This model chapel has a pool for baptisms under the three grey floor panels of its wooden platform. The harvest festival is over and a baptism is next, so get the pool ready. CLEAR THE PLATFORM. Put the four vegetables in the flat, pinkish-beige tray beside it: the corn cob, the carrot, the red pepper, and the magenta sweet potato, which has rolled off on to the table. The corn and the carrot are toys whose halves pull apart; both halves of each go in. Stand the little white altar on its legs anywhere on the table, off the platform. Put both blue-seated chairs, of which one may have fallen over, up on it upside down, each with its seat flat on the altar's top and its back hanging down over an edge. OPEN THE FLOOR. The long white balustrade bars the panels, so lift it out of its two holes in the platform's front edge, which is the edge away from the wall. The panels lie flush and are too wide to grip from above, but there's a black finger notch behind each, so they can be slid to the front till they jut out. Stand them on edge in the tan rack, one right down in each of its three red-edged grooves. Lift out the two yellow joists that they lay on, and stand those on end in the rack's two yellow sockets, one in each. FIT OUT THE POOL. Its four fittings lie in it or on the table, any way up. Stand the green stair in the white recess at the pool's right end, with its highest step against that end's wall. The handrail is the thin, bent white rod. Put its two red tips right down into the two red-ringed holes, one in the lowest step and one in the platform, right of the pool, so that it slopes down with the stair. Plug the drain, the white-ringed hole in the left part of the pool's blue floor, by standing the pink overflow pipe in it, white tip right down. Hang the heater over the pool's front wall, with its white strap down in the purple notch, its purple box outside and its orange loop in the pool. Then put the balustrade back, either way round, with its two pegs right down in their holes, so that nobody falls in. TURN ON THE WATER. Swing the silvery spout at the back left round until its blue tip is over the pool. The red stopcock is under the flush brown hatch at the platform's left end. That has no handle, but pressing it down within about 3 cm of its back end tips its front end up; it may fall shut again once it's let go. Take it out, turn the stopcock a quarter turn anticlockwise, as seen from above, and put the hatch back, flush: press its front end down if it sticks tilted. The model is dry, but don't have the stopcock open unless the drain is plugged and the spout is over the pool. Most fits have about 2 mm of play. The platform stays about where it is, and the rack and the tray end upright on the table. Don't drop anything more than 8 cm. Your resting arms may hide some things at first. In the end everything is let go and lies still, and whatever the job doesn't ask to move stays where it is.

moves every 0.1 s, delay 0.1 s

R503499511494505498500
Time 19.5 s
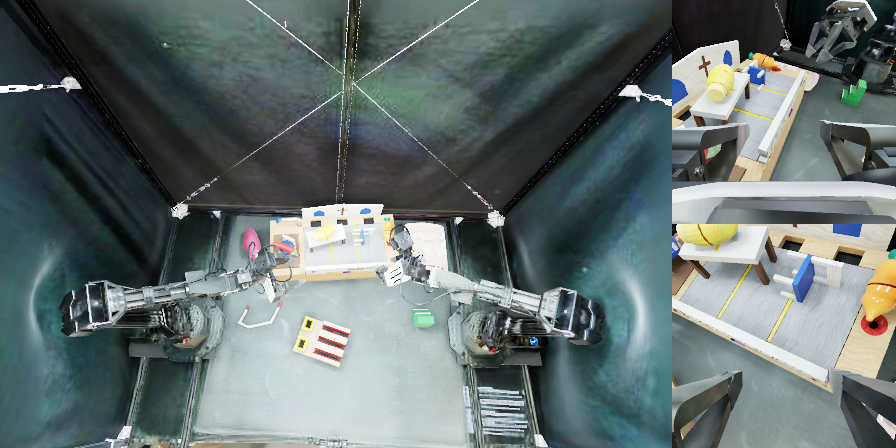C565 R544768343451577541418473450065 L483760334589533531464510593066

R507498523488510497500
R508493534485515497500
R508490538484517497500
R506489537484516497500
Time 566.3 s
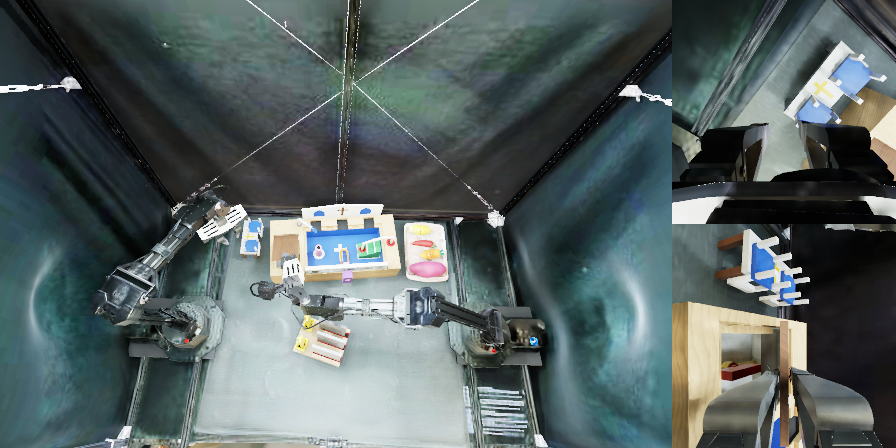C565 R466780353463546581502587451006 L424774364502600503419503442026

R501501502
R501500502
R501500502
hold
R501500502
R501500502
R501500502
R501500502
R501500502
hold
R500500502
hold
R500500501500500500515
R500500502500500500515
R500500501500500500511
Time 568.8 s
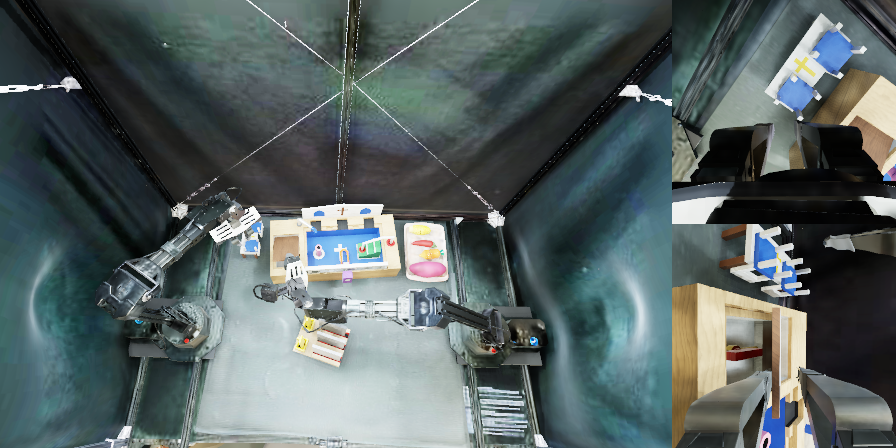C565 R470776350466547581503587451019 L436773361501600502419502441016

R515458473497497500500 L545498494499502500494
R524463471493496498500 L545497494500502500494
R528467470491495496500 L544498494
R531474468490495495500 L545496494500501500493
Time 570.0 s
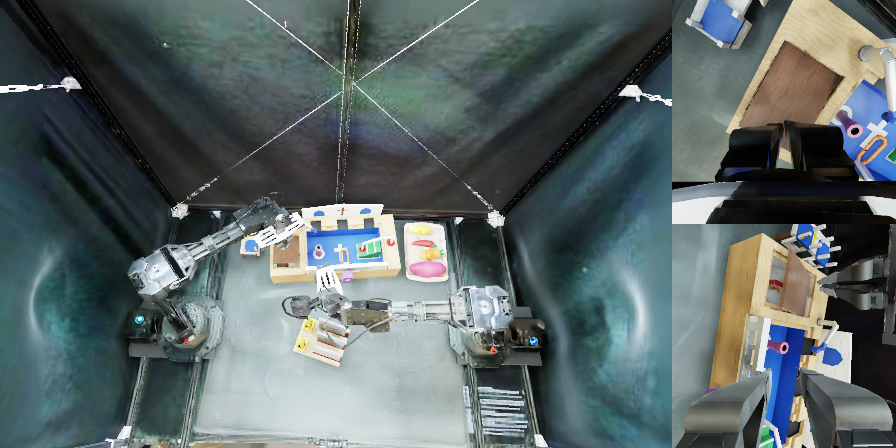C565 R496758329470572563520569430019 L467772357501600502418502443000

R528492471491494494500 L502498500
R534489468489494494500 L502499500
R523492475492495496500 L502499500
R523493475493495495500 L502499500
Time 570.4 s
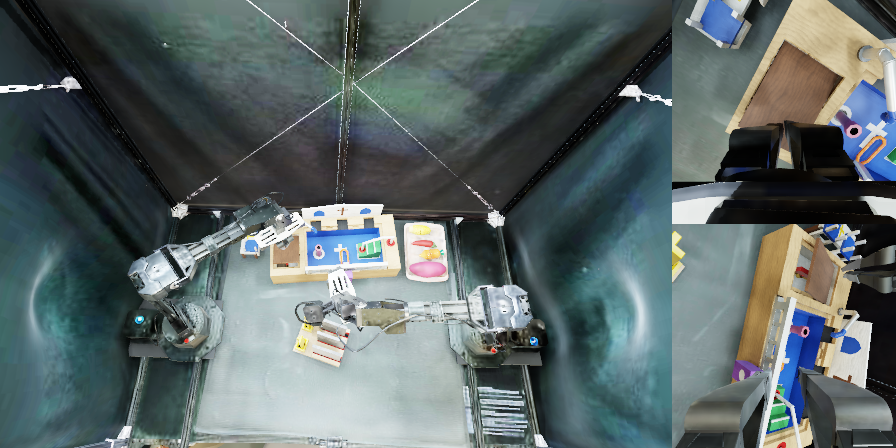C565 R506755322472580554526560424019 L467772357501600502418502443000

R527493473491495494500 L502499500
R533491468489494493500 L502499500
R523494475492495495500 L502499500
R524495475493495495500 L502499500
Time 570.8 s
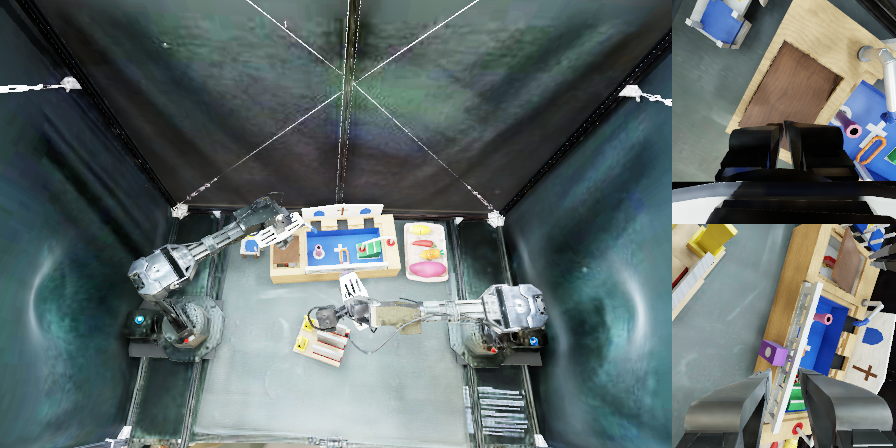C565 R515753316476586544532550420019 L467772357501600502418502443000

R528495472491494494500
R532493469490494494500
R524496476492495495500
R520497479494495495500
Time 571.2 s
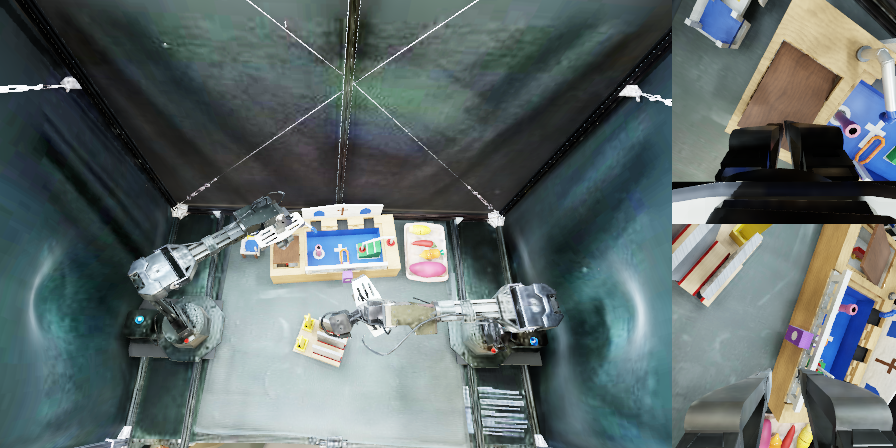C565 R524750309480591535537540416019 L467772357501600502418502443000

R518499480494495495500
R517498480494495496500
R515498482495495496500
R512499484496495497500
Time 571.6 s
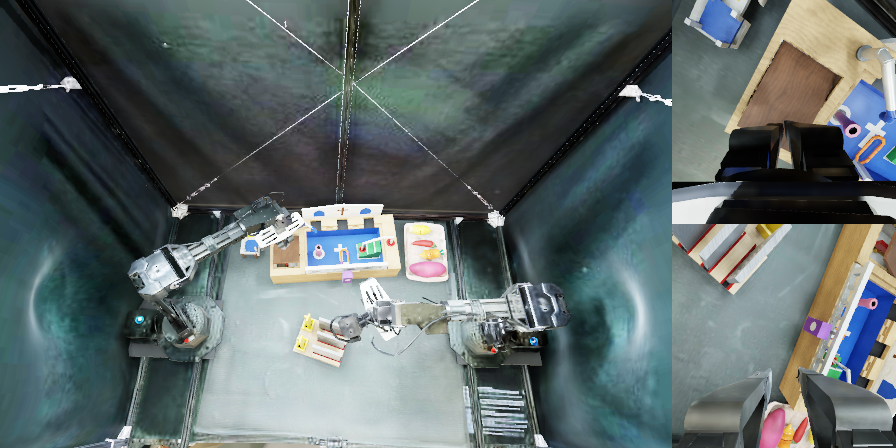C565 R530749305483594529540533414019 L467772357501600502418502443000

R510500485497496497500
R508501486497496497500
R508501487497496497500
R508500487497496498500
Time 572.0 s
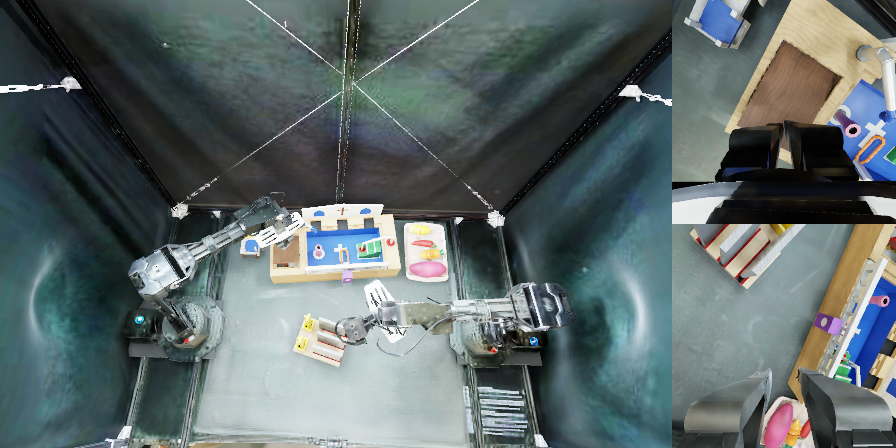C565 R533748303485596526541529414019 L467772357501600502418502443000

R508500487497496498500
R506501488498496498500
R503502490499496498500
R501502492499496499500
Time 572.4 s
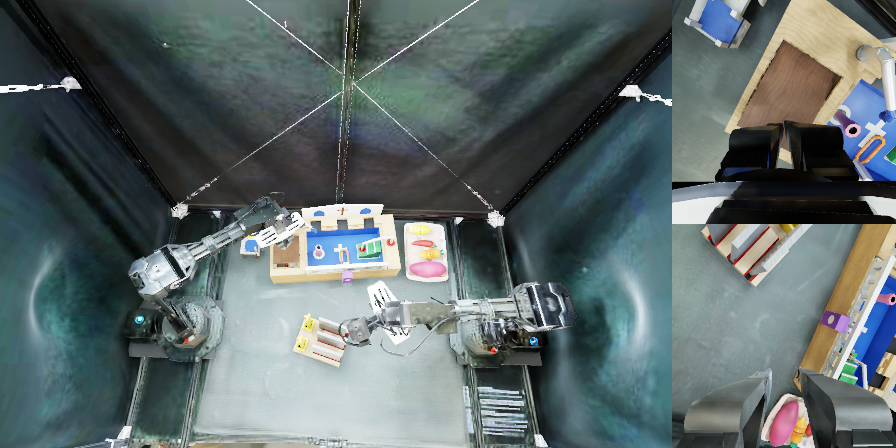C565 R535748301486596523542527413019 L468772357501600502418502443000

R501502492499496499500
R501502493499496499500
R501502493500496499500
R500502493500497499500
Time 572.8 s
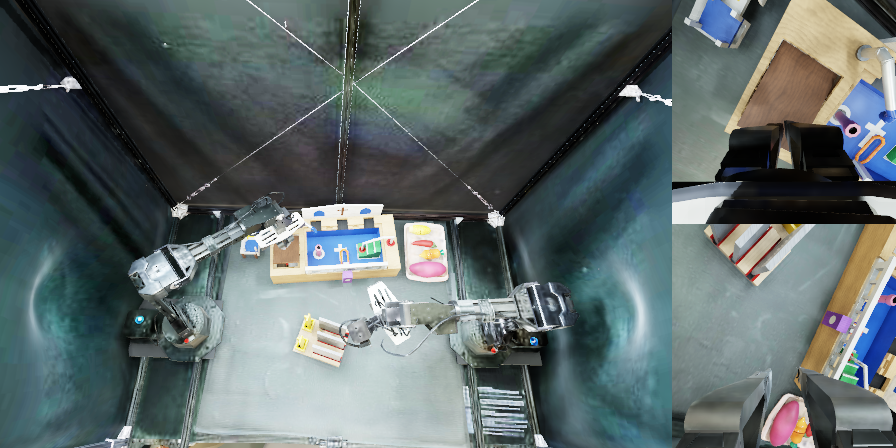C565 R536748301486596523543527414019 L468772357501600502418502443000

R500502493500497499500
R500502493499497499500
R500503492499497499500
R500502493499497499500
R500502493500497499500
R500502493500497499500
R500502493499497499500 L501508496
R500503492499497499500 L501515492
R500502493499497499500 L500523488
R500502493500497499500 L499526487
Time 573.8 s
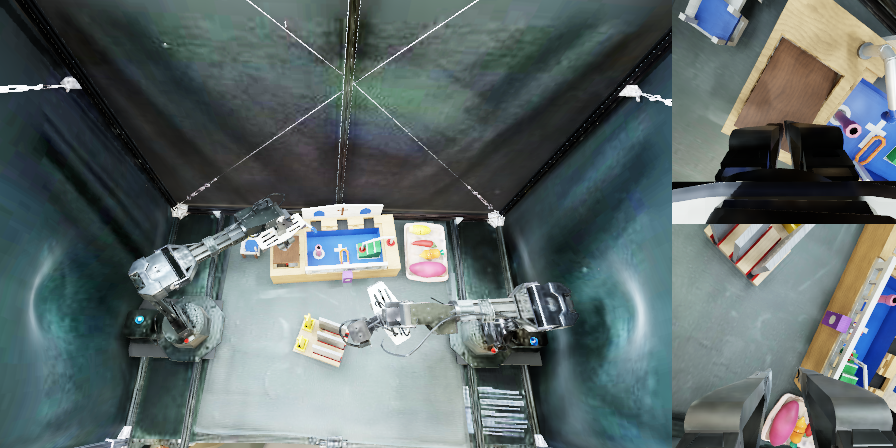C565 R536748301486596523543527414019 L468774356501600503418503442000

R500502493500497499500 L498518490
R500502493499497499500 L498515491
R501502493499497499500 L498516492
R500502493499497499500 L498516491
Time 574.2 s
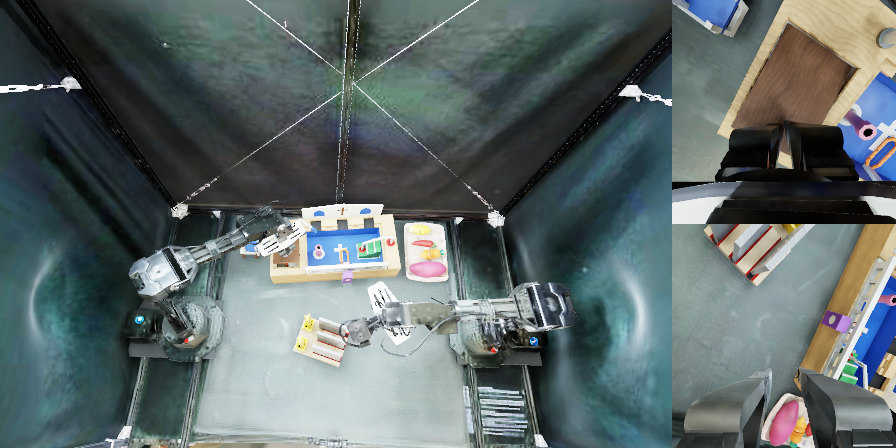C565 R536748301486596523543527414019 L468780353502600503418503443000

R500502493500497499500 L498512493
R500502493500497499500 L497512495
R500502493499497499500 L497512497
R500503493499497499500 L497513498
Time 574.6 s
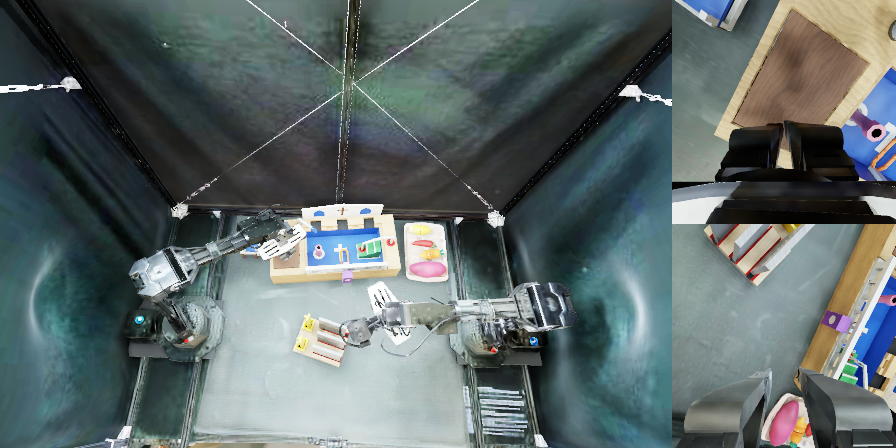C565 R536748301486596523543527414019 L469783352502600503418503443000

R500502493499497499500 L497510498
R500502493500497499500 L497509500
R500502493500497499500 L496509502
R500502493499497499500 L496509502
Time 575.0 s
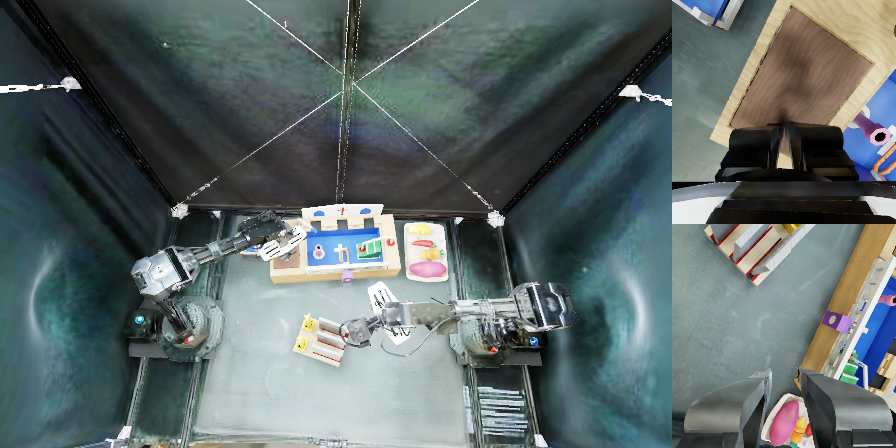C565 R536748301486596523543527414019 L469785352502600503418503443000

R500503492499497499500 L495507501
R500502493499497499500 L495505500
R500502494500497499500 L494505500
R500502493500497499500 L494505500
R500502493499497499500 L495505501
R500503493499497499500 L494505500
R500502493499497499500 L495505501
R500502493500497499500 L495505500
R500502493500497499500 L495505500
R500502493499497499500 L495505501
R500503493499497499500 L495505501
R500502493499497499500 L495505501
R500502493500497499500 L495505500
R500502493500497499500 L494485500
R500502493499497499500 L495465501
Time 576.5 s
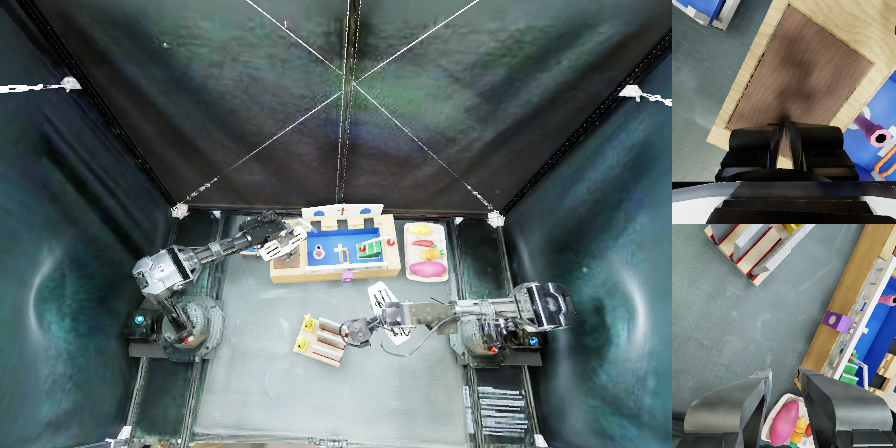C565 R536748301486596523543527414019 L469785352501600503418503443000

R500503492499497499500 L484461504499496500500
R500502493499497499500 L473465509501492498500
R500502493500497499500 L470476510501491498500
R500502493500497499500 L465487509500489499500
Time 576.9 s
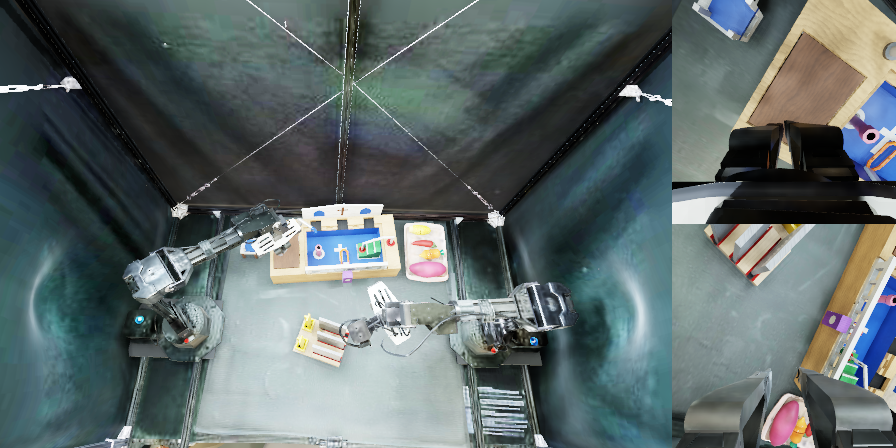C565 R536748301486596523543527414019 L463775354501600502421502439000

R500502493499497499500 L461495507500488500500
R500503492499497499500 L457498508500486500500
R500502493499497499500 L468499506500490500500
R500502493500497499500 L468499507500490500500
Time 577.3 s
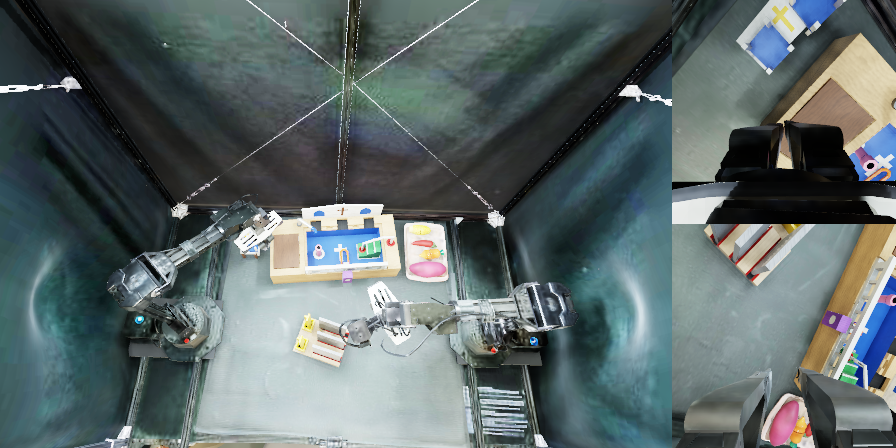C565 R536748301486596523543527414019 L451773357500600502430502428000

R500502493500497499500 L465500507500489500500
R500502493499497499500 L460500509500487500500
R500503493499497499500 L468500507500490500500
R500502493499497499500 L473501505500492500500
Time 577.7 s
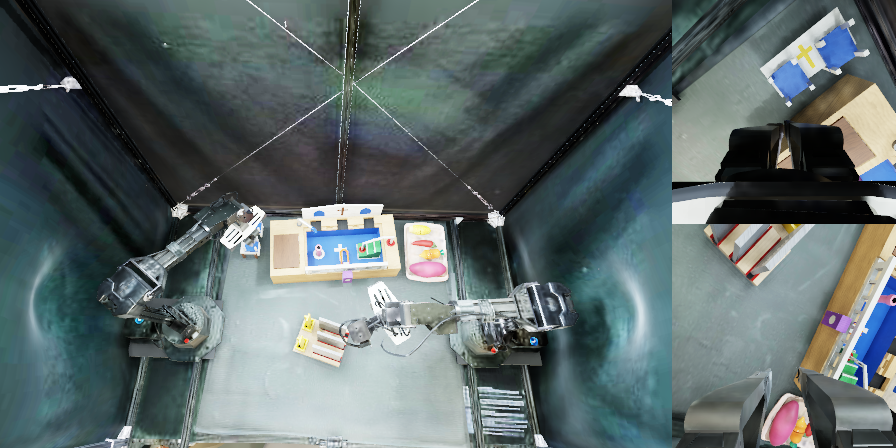C565 R536748301486596523543527414019 L439773360500600503440502420000

R500502493500497499500 L476501503500493500500
R500502493500497499500 L477501503500493500500
R500502493499497499500 L480501503500494500500
R500503493499497499500 L484501502499496500500
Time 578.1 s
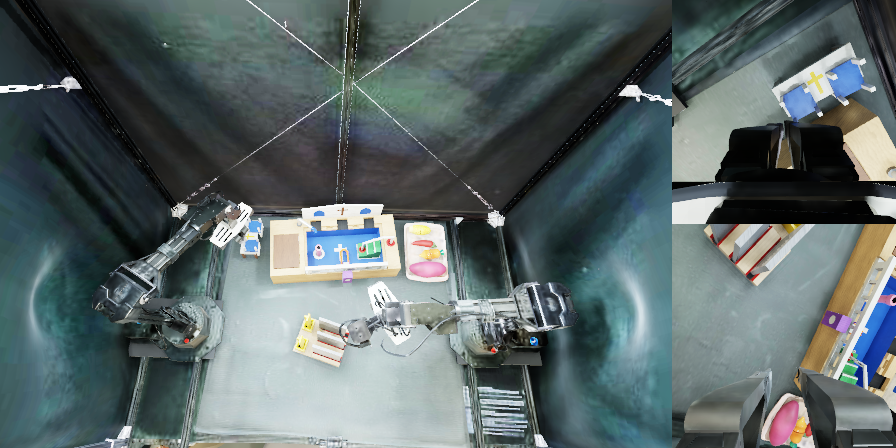C565 R536748301486596523543527414019 L432773361500600503448503415000

R500502493499497499500 L487501501499497500500
R500502493500497499500 L489501500499497500500
R500502493500497499500 L490501500
R500502493499497499500 L490501500499498500500
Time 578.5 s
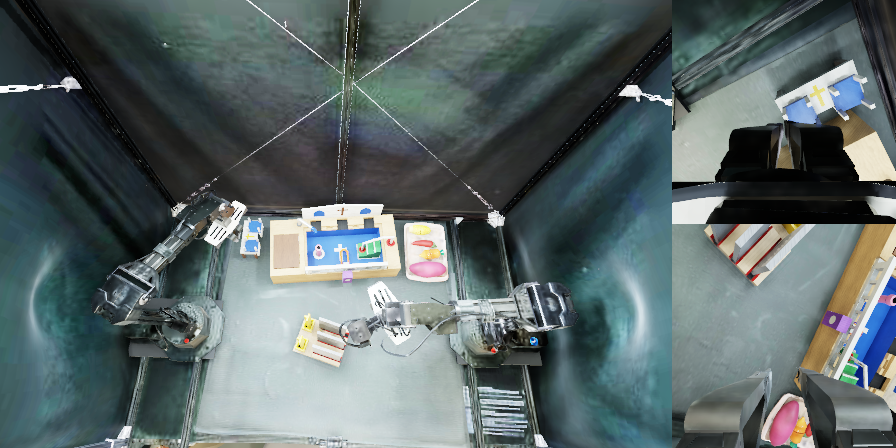C565 R536748301486596523543527414019 L428772363500600503451503413000

R500503493499497499500 L490501500500497500500
R500502493499497499500 L492501499
R500502493500497499500 L495502498
R500502493500497499500 L497502498
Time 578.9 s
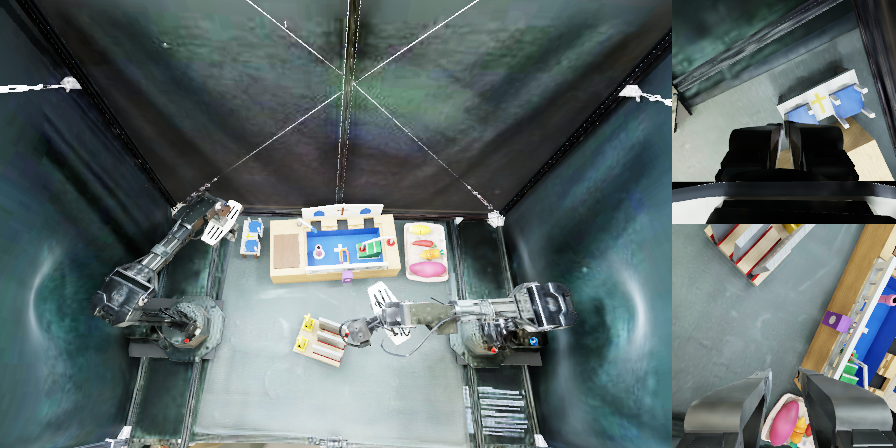C565 R536748301486596523543527414019 L426772363500600503454503411000

R500502493499497499500 L498501498
R500503493499497499500 L498501498
R500502493499497499500 L498501498
R500502493500497499500 L498501498
R500502493500497499500 L498501499
R500502493499497499500 L498501498
R500503493499497499500 L498502498
R500502493499497499500 L498501499
R500502493500497499500 L498501499
R500502493500497499500 L498502498
R500502493499497499500 L498501498
R500503493499497499540 L498501498499500500540
R500502493499497499540 L498501498499500500540
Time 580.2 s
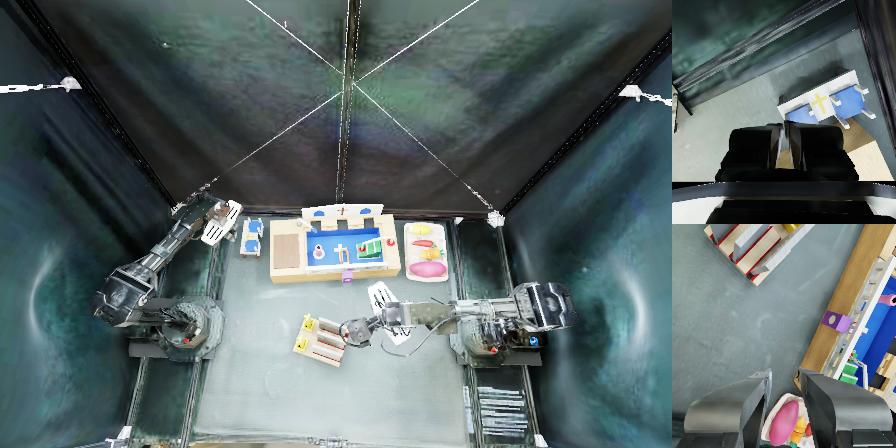C565 R536748301486596523543527414025 L425772363500600503454503411005

R500502493500497499533 L498501499499500500540
R500502493500497499515 L498501499500500500535
R500502493499497499505 L498501499500500500522
R500503493499497499500 L499501499500500500510
